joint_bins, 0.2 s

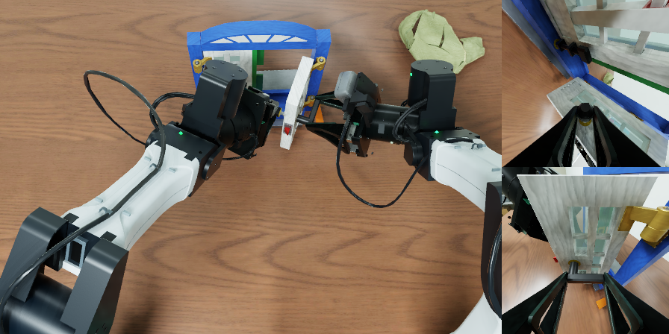R joints 5 109 55 12 -59 -38, 407 -73 136, 32 89 -34, 94 -33 2, 47. L joints -27 101 62 -2 15 -95, 410 6 138, 54 -54 -65, 64 -24 73, 19. Camera 34 36 901, 34 0 -94, 0 -100 0

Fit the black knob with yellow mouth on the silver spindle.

128 127 129 127 128 128 8 127 128 128 127 129 128 0
